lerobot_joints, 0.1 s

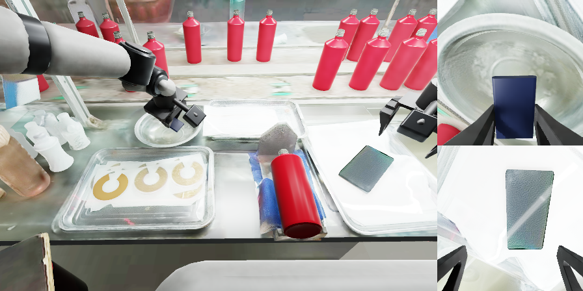R joints -108 63 -112 -80 4 -37 -59, 406 -342 139, -1 0 -100, 76 65 0, 89. L joints -90 42 -96 -84 -3 6 -49, 562 204 80, 30 7 -95, -82 53 -22, 35. Torso joints 535. Base. Camera 66 63 467, 71 0 -70, 0 -100 -1
{"right_j1.pos": -107.8, "right_j2.pos": 62.5, "right_j3.pos": -112.3, "right_j4.pos": -80.2, "right_j5.pos": 4.1, "right_j6.pos": -37.2, "right_j7.pos": -59.4, "right_grip.pos": 99, "left_j1.pos": -90.0, "left_j2.pos": 41.8, "left_j3.pos": -96.1, "left_j4.pos": -83.6, "left_j5.pos": -2.9, "left_j6.pos": 5.6, "left_j7.pos": -48.6, "left_grip.pos": 38, "t1.pos": 535.3, "forward.pos": 0.0, "left.pos": 0.0, "turn_left.pos": 0.0}

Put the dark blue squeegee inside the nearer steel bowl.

{"right_j1.pos": -107.8, "right_j2.pos": 62.5, "right_j3.pos": -112.3, "right_j4.pos": -80.2, "right_j5.pos": 4.1, "right_j6.pos": -37.2, "right_j7.pos": -59.4, "right_grip.pos": 100, "left_j1.pos": -88.8, "left_j2.pos": 41.3, "left_j3.pos": -95.6, "left_j4.pos": -82.0, "left_j5.pos": -2.9, "left_j6.pos": 5.7, "left_j7.pos": -48.4, "left_grip.pos": 0, "t1.pos": 535.3, "forward.pos": 0.0, "left.pos": 0.0, "turn_left.pos": 0.0}
